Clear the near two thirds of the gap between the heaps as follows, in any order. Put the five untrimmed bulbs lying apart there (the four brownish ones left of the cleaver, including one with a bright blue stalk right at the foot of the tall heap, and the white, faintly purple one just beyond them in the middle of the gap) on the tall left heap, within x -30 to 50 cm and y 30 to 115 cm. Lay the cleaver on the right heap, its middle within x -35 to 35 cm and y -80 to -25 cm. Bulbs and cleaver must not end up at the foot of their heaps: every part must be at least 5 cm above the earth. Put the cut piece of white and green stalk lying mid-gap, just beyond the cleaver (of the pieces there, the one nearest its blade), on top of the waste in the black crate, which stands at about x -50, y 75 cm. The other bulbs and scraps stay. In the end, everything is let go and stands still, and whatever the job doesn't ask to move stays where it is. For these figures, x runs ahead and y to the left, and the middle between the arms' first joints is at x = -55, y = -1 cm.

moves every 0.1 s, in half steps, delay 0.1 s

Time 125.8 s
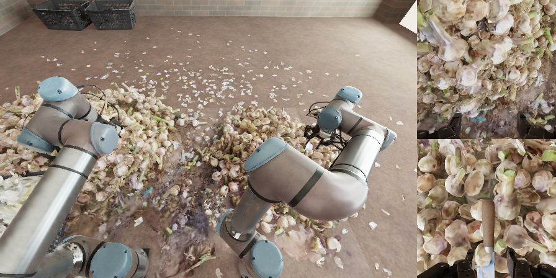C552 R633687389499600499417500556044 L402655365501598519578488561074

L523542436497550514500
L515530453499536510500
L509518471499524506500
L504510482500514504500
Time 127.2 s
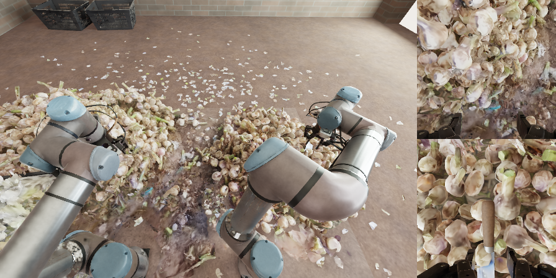C552 R633687389499600499417500556044 L407662355499598518594495535073

L616624548489578507500
L642656544487598509500
L663682535487612511500
L675702516485624511500
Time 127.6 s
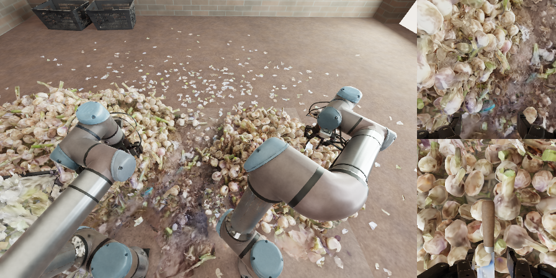C552 R633687389499600499417500556044 L419675360500599514600499506073

L638660504489598509500
L636664486489602509500
L632666469489604507500
L631674453487610507500
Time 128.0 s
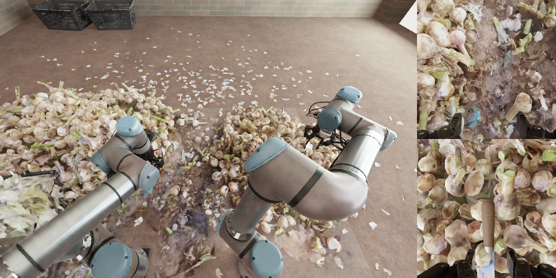C552 R633687389499600499417500556044 L437696362501600508592502461073

L625672440487610507500
L607656434487602507500
L585632436489586505500
L560598448492564503500
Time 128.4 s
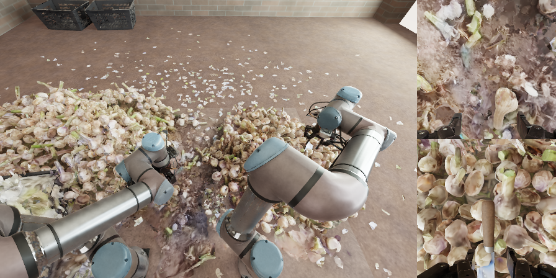C552 R633687389499600499417500556044 L452717355501600503566502425073

L538564466496542502500
L520536478498524500500
L511518489498512500500
L505508494
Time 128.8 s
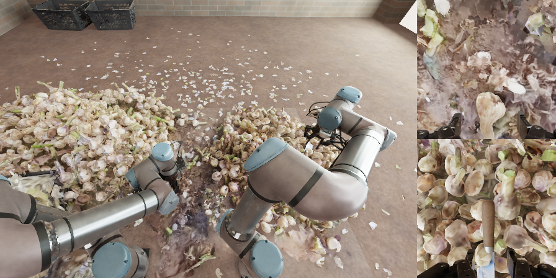C552 R633687389499600499417500556044 L458726350500600500548500412073

L502504498
hold
hold
hold
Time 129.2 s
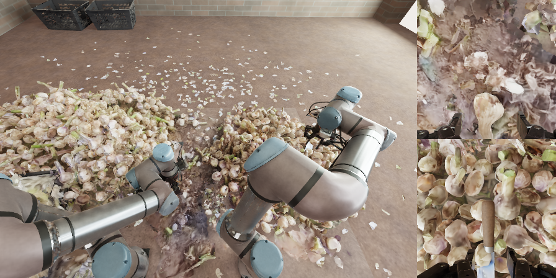C552 R633687389499600499417500556044 L458727350500600500546500411073

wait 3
L502512502502500500506
L502524500502500500506
L502534500500500500506
L502544498500500500506
L502548498
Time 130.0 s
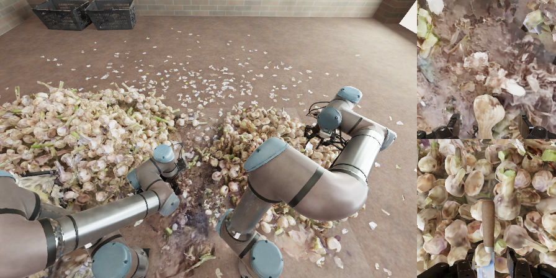C552 R633687389499600499417500556044 L458729350500600500547500412078

L502550498
L502550498
L502548498
L502544498
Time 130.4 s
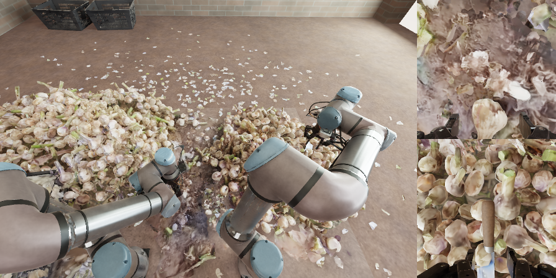C552 R633687389499600499417500556044 L459734350500600500547500412080

L502540498
L500536498
L500532498
L500524496500502502460
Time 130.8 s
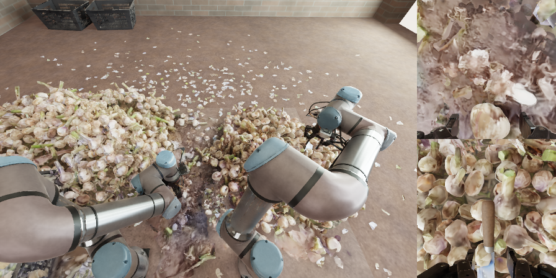C552 R633687389499600499417500556044 L459739350500600500547500412080

L500516496500502502460
L500510496500502502460
L500504498
L500502498500500500460
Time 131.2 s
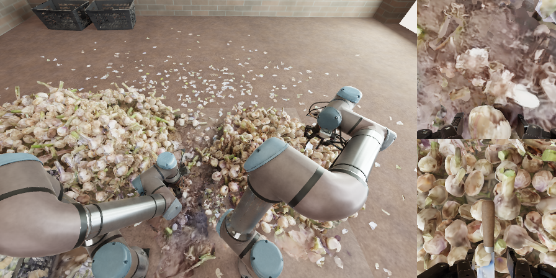C552 R633687389499600499417500556044 L459741350500600500546500411062

L500502498500500500460
L498500500500500500460
L498500500500500500460
L498500500500500500460
